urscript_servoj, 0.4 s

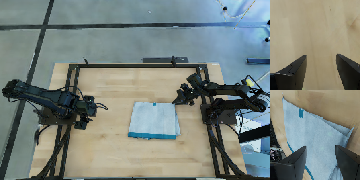R joints -46 69 13 -6 -46 46, 61 -233 52, -25 75 -61, 2 -63 -78, 38. L joints -11 52 38 -57 -1 -1, -38 279 113, -6 -31 -95, -98 18 0, 39. Camera -298 38 1049, 41 -1 -91, -1 -100 1
servoj([-0.8045, 1.2017, 0.2306, -0.0998, -0.8017, 0.8115]) # right
rq_move(134) # right
servoj([-0.1912, 0.9090, 0.6585, -0.9969, -0.0121, -0.0170]) # left
rq_move(132) # left

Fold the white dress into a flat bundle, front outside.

servoj([-0.8584, 1.1535, 0.2563, -0.2279, -0.8271, 0.7405]) # right
rq_move(133) # right
rq_move(133) # left
